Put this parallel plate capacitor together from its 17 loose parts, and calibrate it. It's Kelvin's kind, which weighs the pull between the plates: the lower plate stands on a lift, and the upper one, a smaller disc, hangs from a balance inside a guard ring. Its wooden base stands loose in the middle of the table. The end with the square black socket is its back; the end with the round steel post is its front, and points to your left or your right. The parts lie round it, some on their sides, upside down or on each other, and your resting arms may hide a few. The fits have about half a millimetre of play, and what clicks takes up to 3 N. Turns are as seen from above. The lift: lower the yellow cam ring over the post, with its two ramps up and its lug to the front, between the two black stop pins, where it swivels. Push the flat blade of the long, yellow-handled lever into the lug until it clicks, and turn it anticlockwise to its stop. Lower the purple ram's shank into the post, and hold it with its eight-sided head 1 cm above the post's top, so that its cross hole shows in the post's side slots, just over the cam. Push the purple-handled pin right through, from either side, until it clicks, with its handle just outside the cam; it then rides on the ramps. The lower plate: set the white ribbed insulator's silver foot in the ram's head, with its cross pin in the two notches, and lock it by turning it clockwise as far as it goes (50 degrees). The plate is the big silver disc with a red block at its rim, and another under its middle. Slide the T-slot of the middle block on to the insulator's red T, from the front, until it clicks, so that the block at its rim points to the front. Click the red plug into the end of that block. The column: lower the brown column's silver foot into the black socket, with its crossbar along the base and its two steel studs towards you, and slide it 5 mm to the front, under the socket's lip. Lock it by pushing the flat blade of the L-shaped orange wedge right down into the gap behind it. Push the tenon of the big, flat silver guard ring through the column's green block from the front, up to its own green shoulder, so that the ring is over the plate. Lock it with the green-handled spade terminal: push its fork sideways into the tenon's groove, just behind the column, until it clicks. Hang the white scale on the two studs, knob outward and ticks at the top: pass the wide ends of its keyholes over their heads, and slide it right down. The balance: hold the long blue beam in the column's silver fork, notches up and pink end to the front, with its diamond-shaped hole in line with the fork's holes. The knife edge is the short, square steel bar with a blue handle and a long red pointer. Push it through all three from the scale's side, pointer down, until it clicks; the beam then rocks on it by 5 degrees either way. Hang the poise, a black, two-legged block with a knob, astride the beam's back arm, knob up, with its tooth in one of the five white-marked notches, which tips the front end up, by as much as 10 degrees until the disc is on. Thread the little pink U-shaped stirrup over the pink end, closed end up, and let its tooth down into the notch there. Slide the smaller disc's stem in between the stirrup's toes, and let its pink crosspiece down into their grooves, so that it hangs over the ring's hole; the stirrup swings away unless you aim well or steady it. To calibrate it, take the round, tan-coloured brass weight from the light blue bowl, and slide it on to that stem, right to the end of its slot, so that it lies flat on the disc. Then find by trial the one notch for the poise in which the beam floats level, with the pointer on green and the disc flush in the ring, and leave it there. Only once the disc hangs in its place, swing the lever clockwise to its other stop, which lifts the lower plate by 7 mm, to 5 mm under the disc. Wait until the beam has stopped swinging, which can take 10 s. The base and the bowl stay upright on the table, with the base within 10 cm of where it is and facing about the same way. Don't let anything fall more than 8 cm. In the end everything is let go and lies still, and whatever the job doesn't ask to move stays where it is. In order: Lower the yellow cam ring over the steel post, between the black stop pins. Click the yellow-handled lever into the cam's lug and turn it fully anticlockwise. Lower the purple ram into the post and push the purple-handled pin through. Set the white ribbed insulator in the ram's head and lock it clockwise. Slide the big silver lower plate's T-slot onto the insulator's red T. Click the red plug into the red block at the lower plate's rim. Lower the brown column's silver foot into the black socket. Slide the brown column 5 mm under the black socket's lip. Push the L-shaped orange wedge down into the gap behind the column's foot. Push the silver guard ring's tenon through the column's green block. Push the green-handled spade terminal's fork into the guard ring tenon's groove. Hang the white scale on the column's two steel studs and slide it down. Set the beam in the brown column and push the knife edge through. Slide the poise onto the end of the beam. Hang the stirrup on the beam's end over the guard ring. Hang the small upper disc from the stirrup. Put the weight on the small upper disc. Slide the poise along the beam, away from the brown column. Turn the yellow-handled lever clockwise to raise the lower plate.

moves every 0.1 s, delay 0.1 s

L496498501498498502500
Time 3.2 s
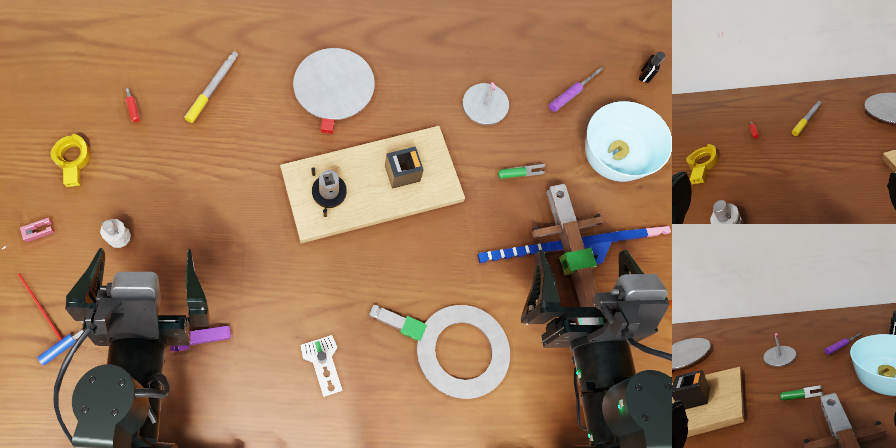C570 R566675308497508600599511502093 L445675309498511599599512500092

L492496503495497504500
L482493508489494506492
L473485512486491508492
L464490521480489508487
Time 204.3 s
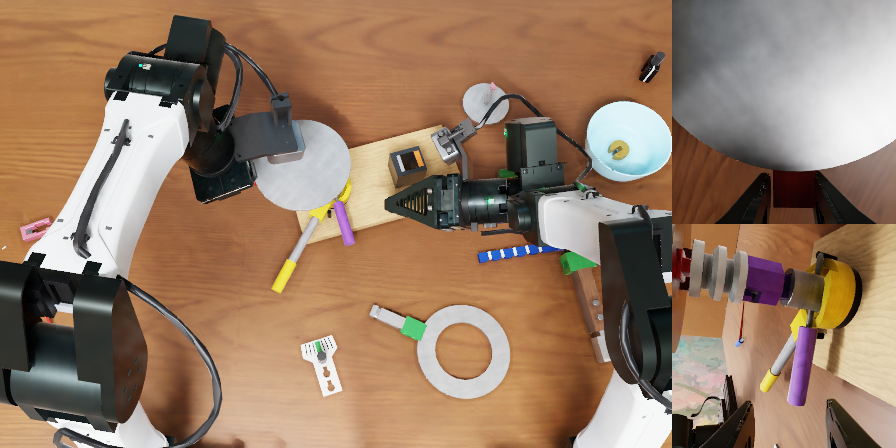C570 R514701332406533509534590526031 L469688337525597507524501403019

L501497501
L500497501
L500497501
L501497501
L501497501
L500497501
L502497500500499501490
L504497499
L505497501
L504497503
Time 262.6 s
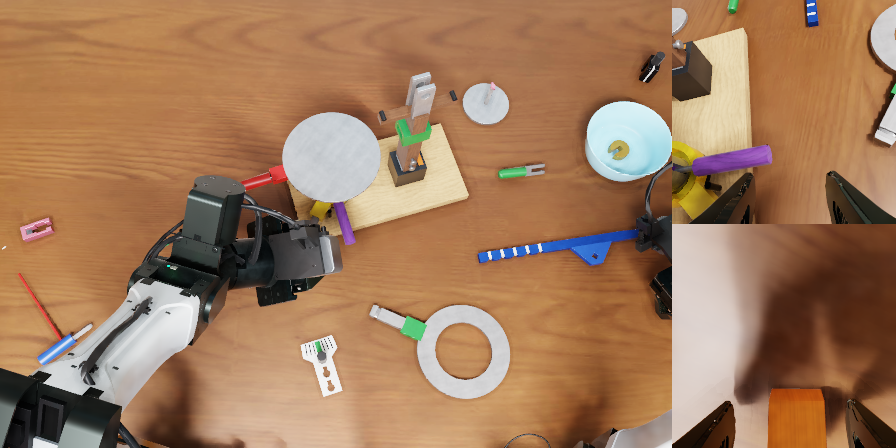C570 R612719301507599486590500545049 L496698315578558525514522403033

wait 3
R502499502
R502499503
R502498503
R503497503
R503497503
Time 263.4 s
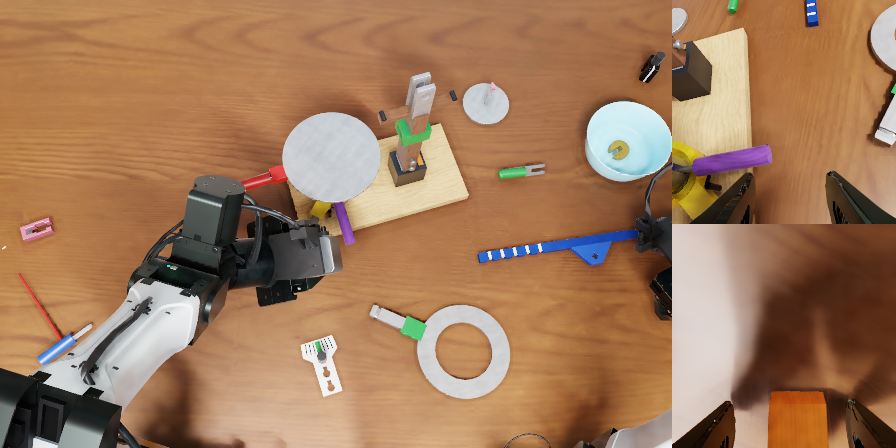C570 R613719301507599486590500544049 L496698315578558525514522403033

R503497503
R503497504
R503497504
R502497503
R501498501
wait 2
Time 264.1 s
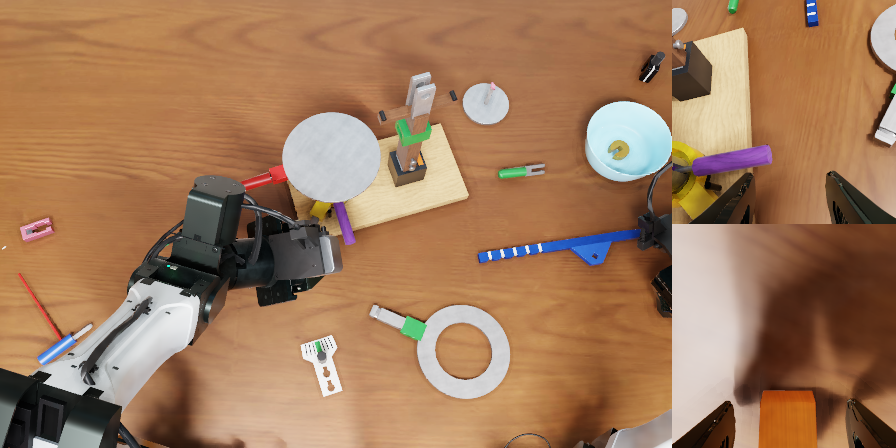C570 R613719302507599487590499544049 L496698315578558525514522403033

R501499501500501499460
R500499500500501499460
R500500500500501499473
R499500500500501500477
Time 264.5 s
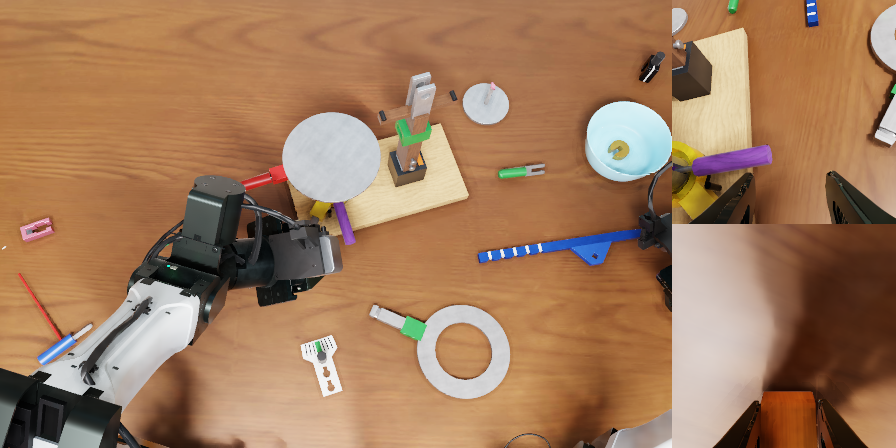C570 R613719302507599487590499544024 L496698315578558525514522403033

R499500500500500500477
R499500500500501500477
hold
hold
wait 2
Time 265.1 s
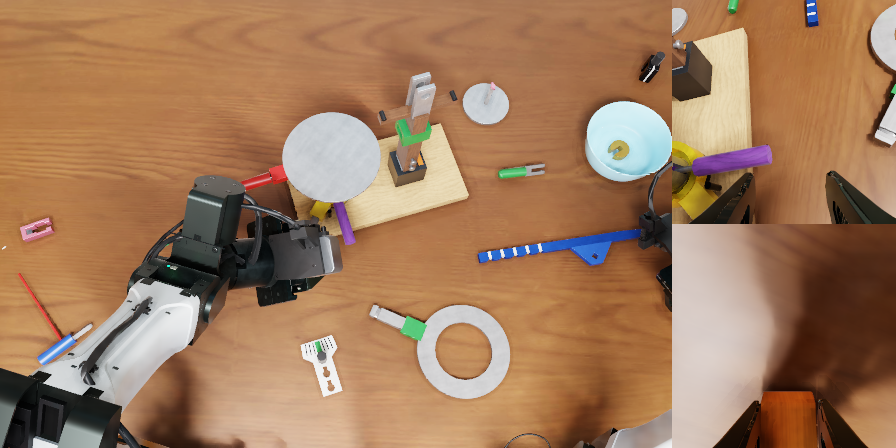C570 R613719302507599487590499544024 L496698315578558525514522403033

R499498501 L500493502496495499500
R499497501 L499485505492491498500
R500492501 L498466508485482495500
R501487500 L498446514482475492500
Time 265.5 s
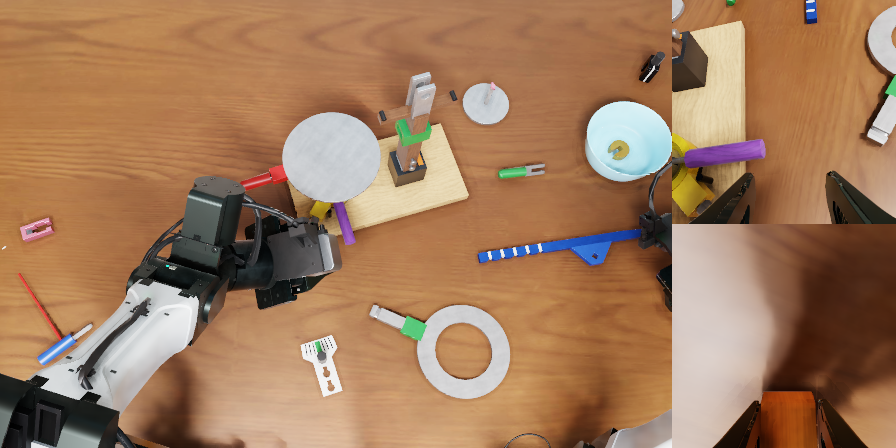C570 R613718302507599486590500543024 L495694314576560525524510403033

R500478505503502498490 L495429514476466489500
R498469511506504496490 L492424511470459487500
R494455522513509493490 L488423509467454484505
R490446531518513491490 L486423509466450482505
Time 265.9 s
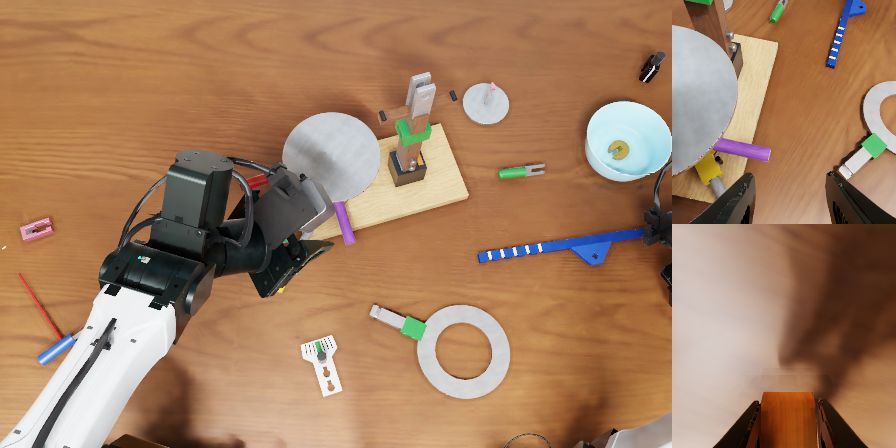C570 R612712303508599488592497540024 L493674315572561533553483417034

R479437538525517490490 L483425510466449478505
R472432541529521491490 L482426511467448475500
R462429540534523495490 L484429512467449471500
R458429538537525499490 L487431512468450468500
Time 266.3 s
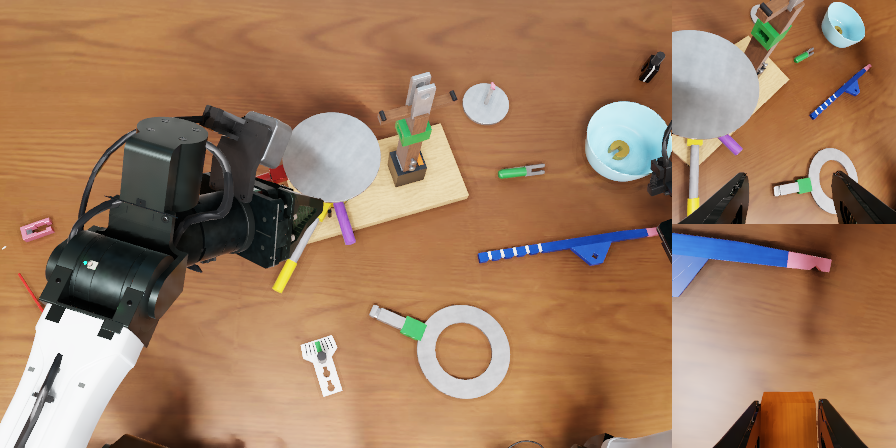C570 R604692317520597514595477522024 L490650317565560546576447462039

R451431534541526505490 L492435515468454465500
R448432535545526509490 L496440517467458463500
R442437530546526517490 L501455520469465466500
R439447523545525523490 L504466520471472470500
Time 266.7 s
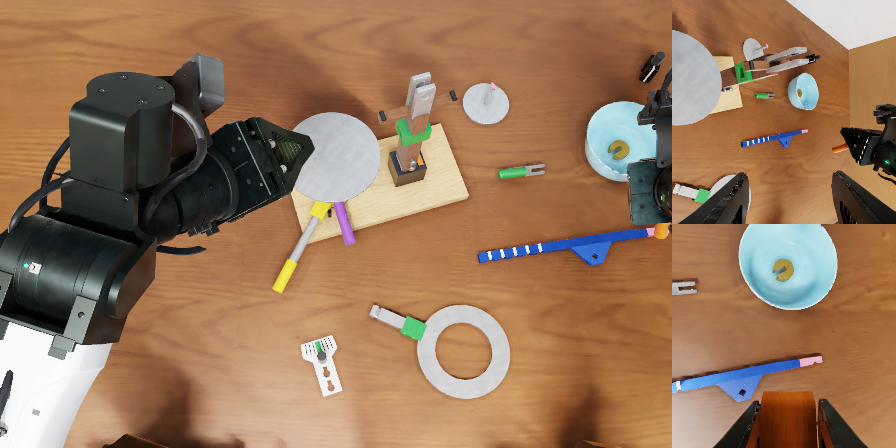C570 R582664334521576562598482489024 L490627322565552555554417515039

R435460517542523531490 L504478516479481479500
R435467513540521536490 L504484512487488486500
R438474506536518539490 L502491506493493492500
R442478501533515540490 L501494503496496495500
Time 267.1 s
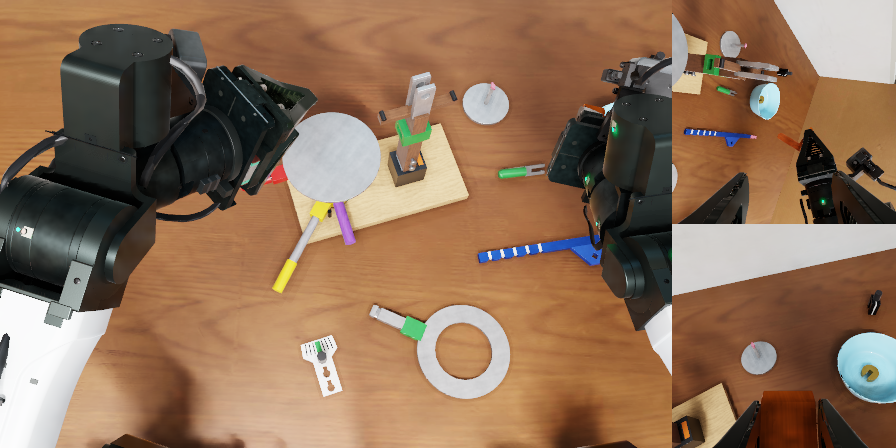C570 R559651341510546588596520479024 L491623325565551556540414532039

R451482495527513539490 L500496503498497497500
R458485493523511537490 L499496503
R464480490522510537490 L499496502
R467478490522509537490 L500496502
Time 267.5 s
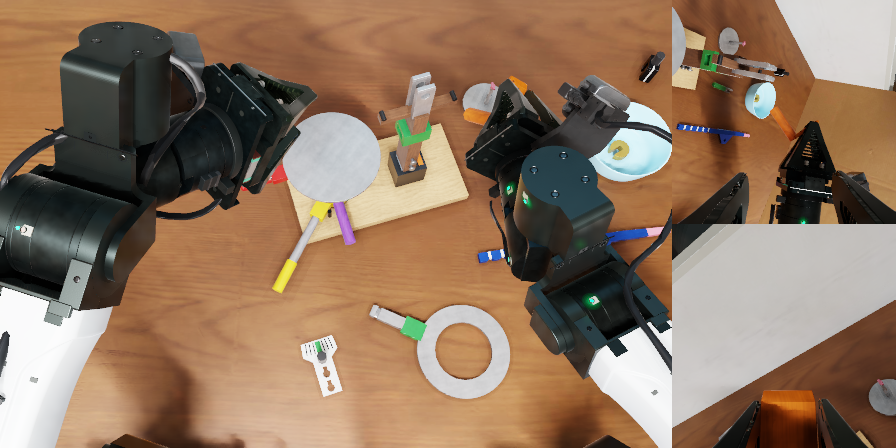C570 R538639341501514599576564490024 L491623325565551556538414535039

R466480486519508539490 L500497502
R464482483517507541490 L500498502
R465489479512505538490 L499499502
R468497479508504533490
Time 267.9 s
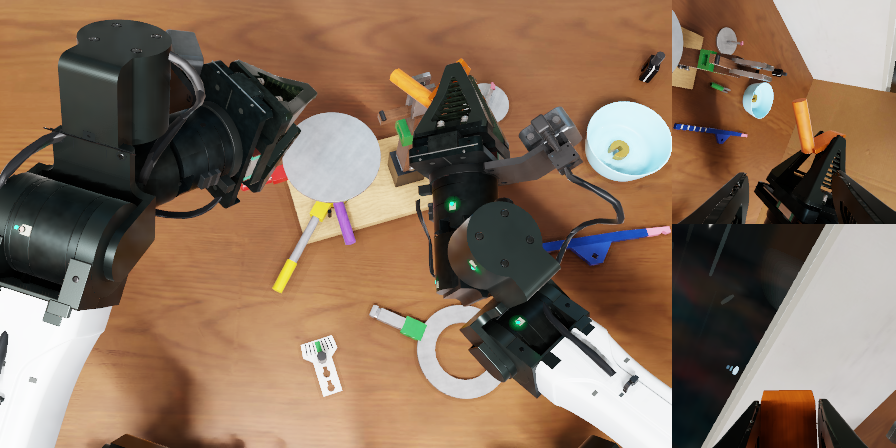C570 R521627336501487599540591511024 L491622326565551557537414535039

R475501484504502523490
R480502488501501514490
R491499494500501508490
R497495497501501505490
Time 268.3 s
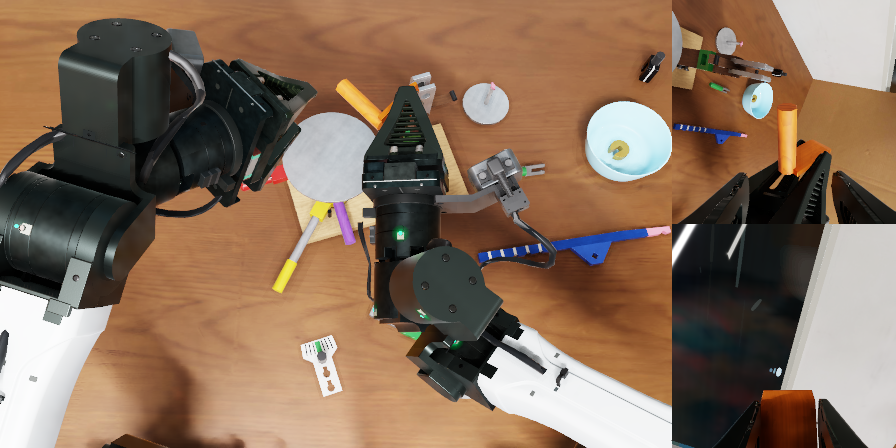C570 R513628332503484599521597514024 L491622326565551557537414535039

R501495499501501503490
R500495499
R500496499
R500496499
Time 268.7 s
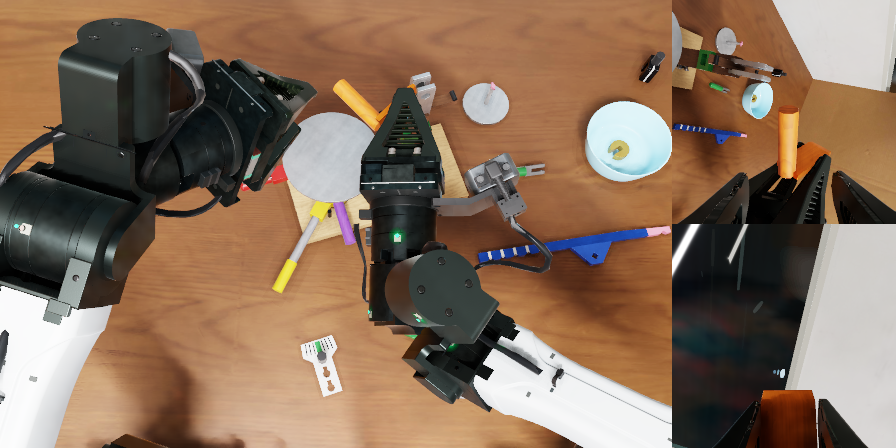C570 R513627332504484599520597515024 L491622326565551557537414535039

R499497499
R499497499
R499498499
hold
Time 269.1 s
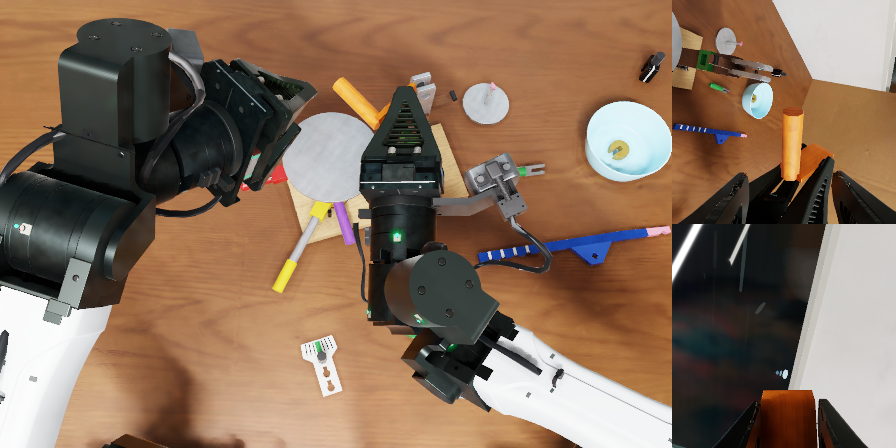C570 R513627331504484599519597515024 L491622326565551557537414535039

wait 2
L504503504
L507506508
L511511512
L515516512498501501500
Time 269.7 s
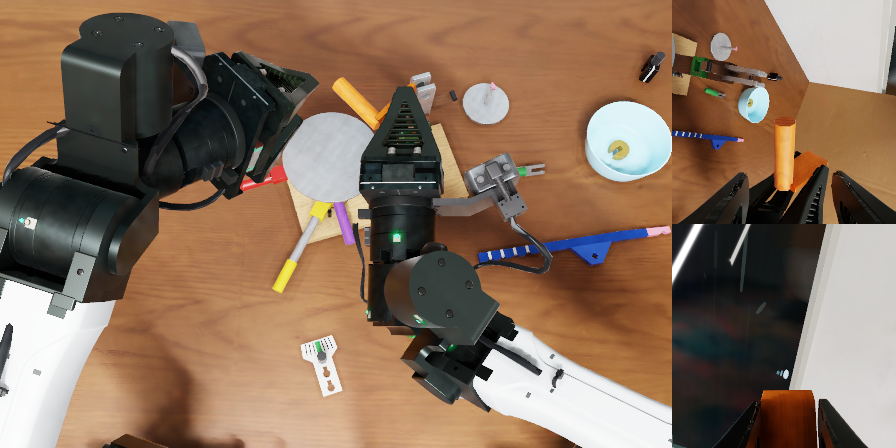C570 R513626331504484599519597515024 L493622329565548558537413532039

L516519511
L515520510497501501500
L513520507497501501500
L511522505496501501500
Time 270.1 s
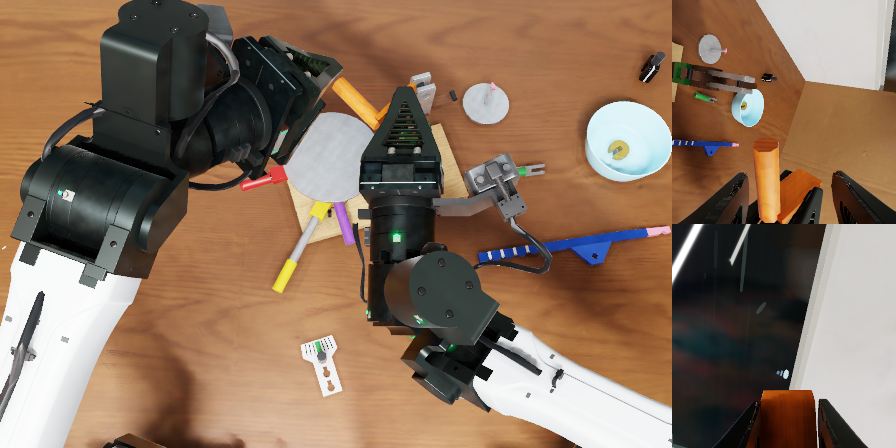C570 R513626331504484599519597515024 L498623333566547558537412529039

L509521503495501501500
L507520502495500501500
L505517500495500501500
L504516498495500501500
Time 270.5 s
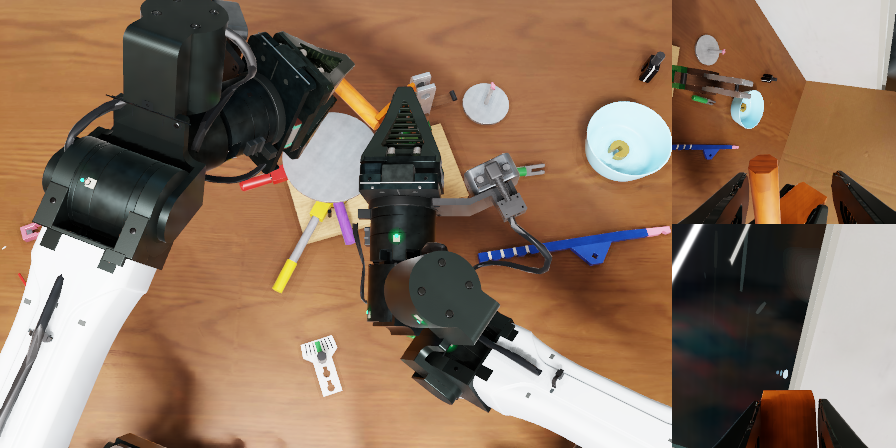C570 R513626331504484599519597515024 L500625334567547558538412529039

L503515498495500501500
L503515498495500501500
L502514498495500501500
L502514498496500501500
L502513498496500501500
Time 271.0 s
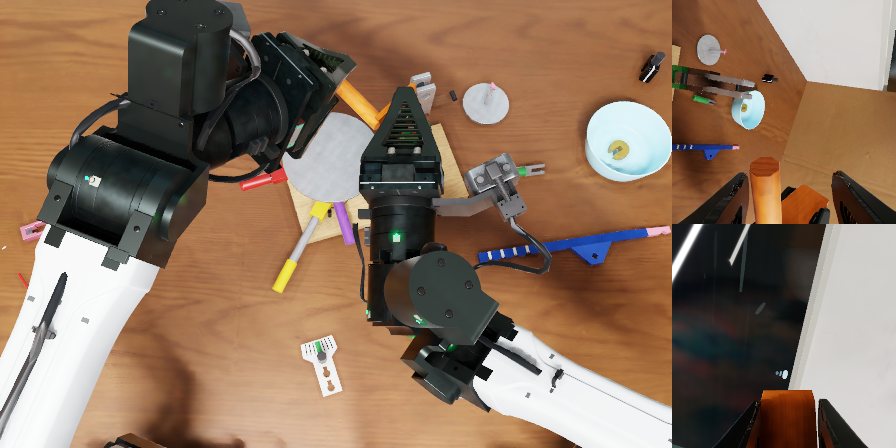C570 R513627331505484599519597515024 L500626334566548557538412530039

L501509498497500501500
L500504499
L500502499
hold
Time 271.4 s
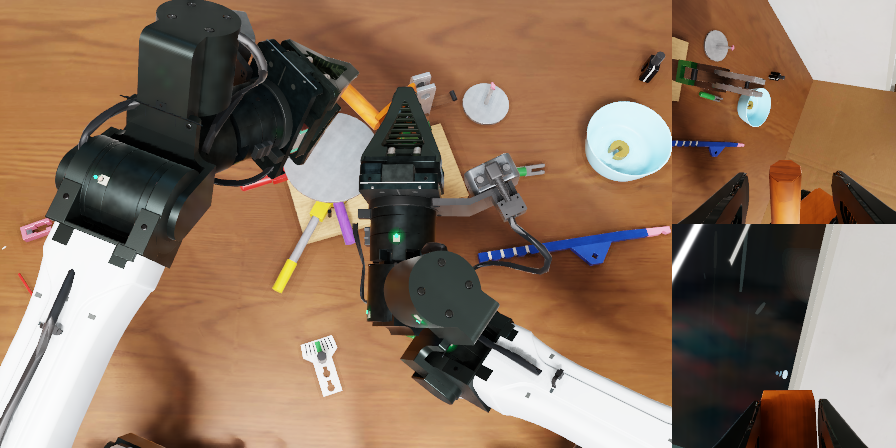C570 R513627331505484599519597515024 L500628334566550556538413532039

hold
hold
L500500499500500500461
L500500499500500500461
L500499500500500499487
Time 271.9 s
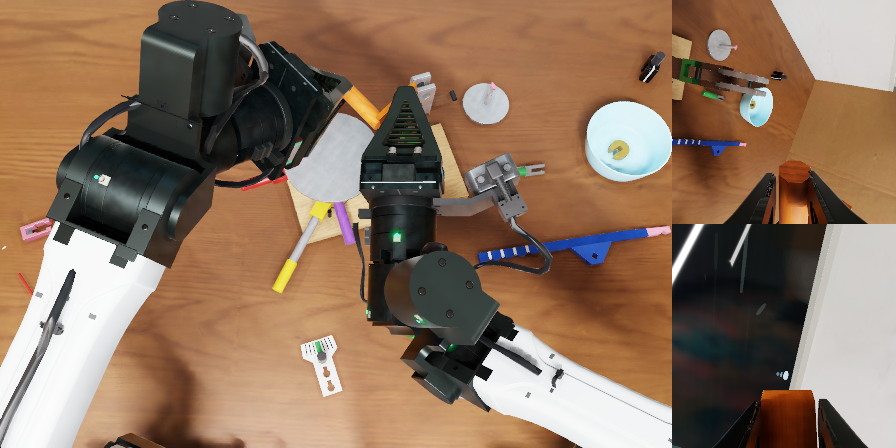C570 R513626331505484599519597515024 L500629334566551556539414533014

L500499500501501499487
L500499500500500499487
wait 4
R499500500500500500527
R500500500500500500527
R500500500500500500521
L499497500
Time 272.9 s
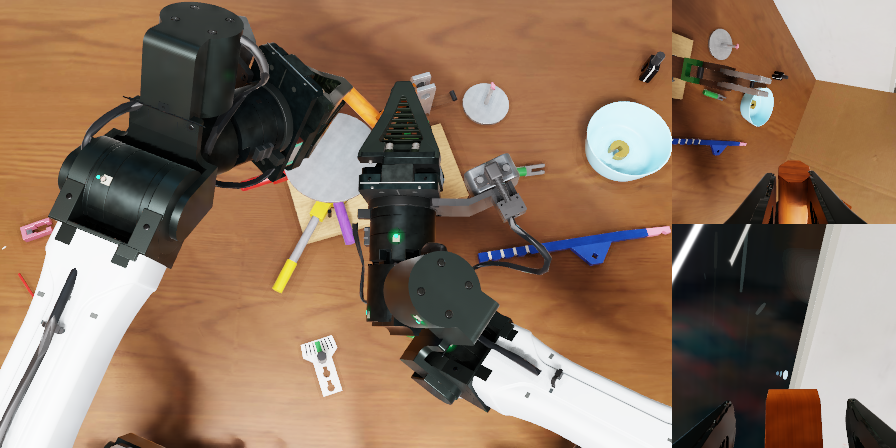C570 R513626331505484599519597515049 L500629334566551556538414534014

L499497500
L500497500
L500497500
L500497500
L500497500
L500497500
L500497500
L500497500
L500497500
L500497500
L500498500
L500498500
L500498500
L500498500
L500498499
R502501498 L500498499
R503503495499502499500 L500498500
R504504489 L502493505507502507490
R504505482499503498500 L503489509513503514490
R509504475499502496500 L515487516520509526490
R514505471499502492500 L526494522524513536490
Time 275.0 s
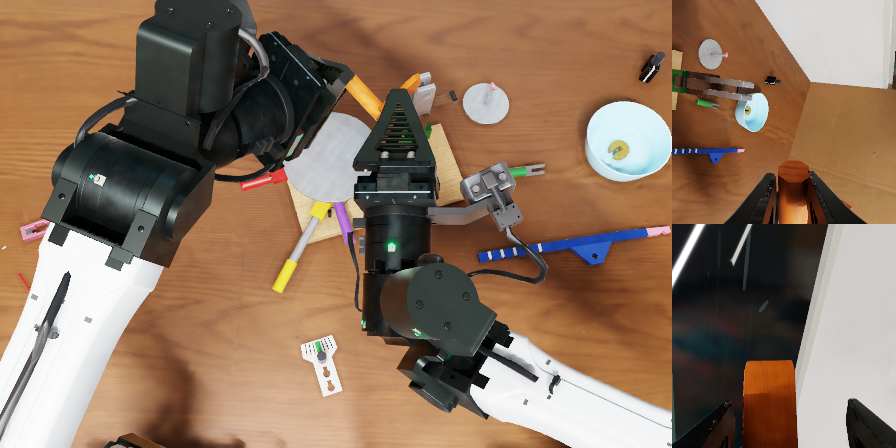C570 R512626326504483599520597516049 L504622336563550559551416518014

R525502473498502483500 L543509527527521544490
R533500477497502475500 L553521528529525549490
R544505483494502464500 L563536526527529548490
R550510487493500458500 L567547524526530547490
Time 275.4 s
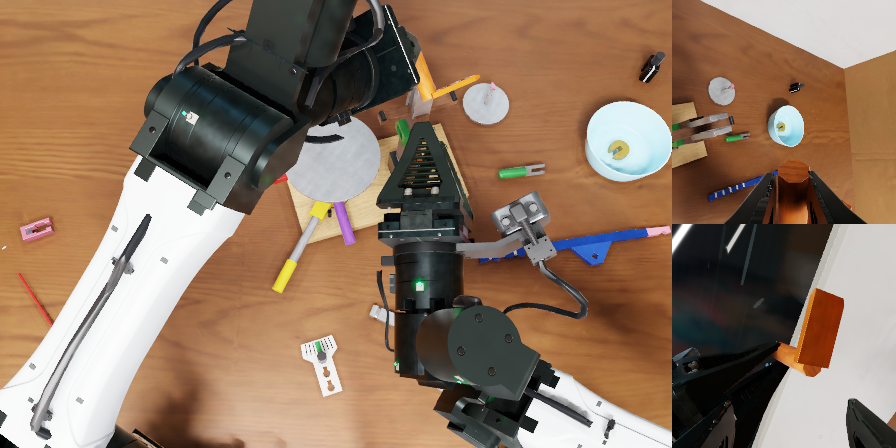C570 R521625319501488599541590511049 L521624341558558558578440483014

R555520492491499455500 L565557520523530544490
R555526495489498455500 L563563517521529541490
R554537496484497456500 L556569514520527540490
R553544497480497458500 L551574513519526540490
